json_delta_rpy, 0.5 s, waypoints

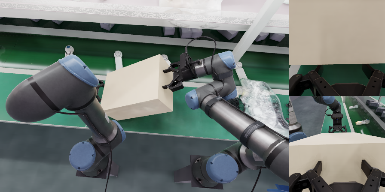R 379 -27 301, 0 81 -59, 100 -1 -1, 88. L 378 285 91, 1 -85 -52, -100 0 -1, 88. Camera -91 40 1015, 46 2 -89, 8 -100 2

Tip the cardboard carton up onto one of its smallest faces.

{"right": {"position": {"x": -0.4, "y": 29.1, "z": 20.3}, "rotation": {"roll": -0.9, "pitch": 0.0, "yaw": 0.0}}, "left": {"position": {"x": -0.2, "y": 6.3, "z": -6.0}, "rotation": {"roll": -4.2, "pitch": 0.1, "yaw": 0.0}}}
